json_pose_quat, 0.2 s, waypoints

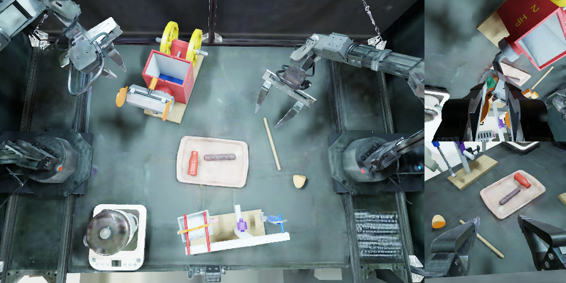R 110 -151 141, -71 51 -48, 60 80 -5, 62. L 197 243 234, -29 -42 -86, 54 -81 22, 21. Camera -122 33 850, 22 -4 -97, -1 -100 4
{"right": {"position": [0.110, -0.151, 0.141], "rotation": [0.489, -0.286, -0.812, -0.141], "gripper": 0.062}, "left": {"position": [0.197, 0.243, 0.234], "rotation": [0.171, 0.931, 0.253, -0.201], "gripper": 0.021}}

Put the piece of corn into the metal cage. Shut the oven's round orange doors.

{"right": {"position": [0.077, -0.176, 0.127], "rotation": [0.491, -0.232, -0.833, -0.105]}, "left": {"position": [0.198, 0.236, 0.238], "rotation": [0.149, 0.952, 0.195, -0.181], "gripper": 0.025}}
